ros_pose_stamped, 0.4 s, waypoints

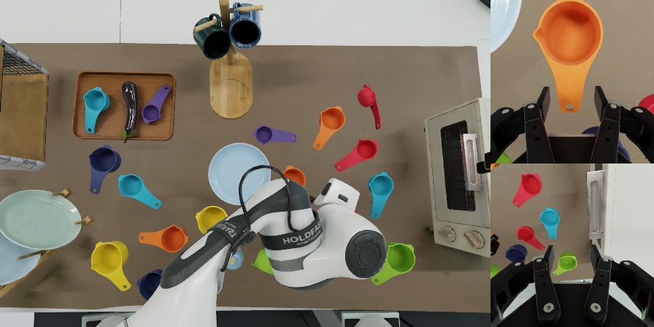R 501 -476 293, -11 0 -99, -12 -99 2, 54. L 430 -164 51, 16 4 -99, 26 -96 1, 55. Camera 461 -5 753, 11 0 -99, 0 -100 0
right_pose: {position: {x: 0.5015, y: -0.4762, z: 0.2935}, orientation: {x: 0.997, y: -0.059, z: -0.055, w: 0.004}}
right_gripper: {position: 0.0537}
left_pose: {position: {x: 0.4301, y: -0.1642, z: 0.0509}, orientation: {x: -0.988, y: -0.132, z: -0.084, w: 0.008}}
left_gripper: {position: 0.0552}

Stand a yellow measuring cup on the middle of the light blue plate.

right_pose: {position: {x: 0.3597, y: -0.4266, z: 0.1954}, orientation: {x: 0.967, y: -0.238, z: -0.084, w: 0.037}}
right_gripper: {position: 0.0532}
left_pose: {position: {x: 0.3947, y: -0.0996, z: 0.1019}, orientation: {x: -0.933, y: -0.351, z: -0.071, w: 0.030}}
left_gripper: {position: 0.0546}
